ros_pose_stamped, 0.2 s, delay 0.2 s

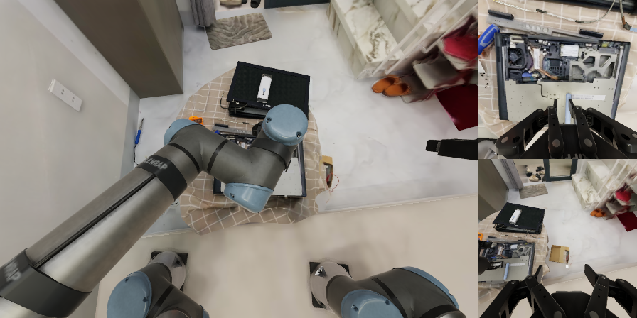R 374 -370 325, 48 -1 -88, 0 -100 1, 88. L 379 -40 64, 0 1 -100, 10 -100 -1, 29. Camera 228 23 628, 32 4 -95, 5 -100 -3
right_pose: {position: {x: 0.3738, y: -0.3696, z: 0.3255}, orientation: {x: 0.969, y: 0.000, z: 0.249, w: 0.005}}
right_gripper: {position: 0.0876}
left_pose: {position: {x: 0.3795, y: -0.0395, z: 0.0645}, orientation: {x: -0.999, y: -0.048, z: 0.002, w: 0.005}}
left_gripper: {position: 0.0293}

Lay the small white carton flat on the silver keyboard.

left_pose: {position: {x: 0.4354, y: 0.0955, z: 0.0830}, orientation: {x: -0.955, y: -0.291, z: -0.016, w: 0.052}}
left_gripper: {position: 0.0321}
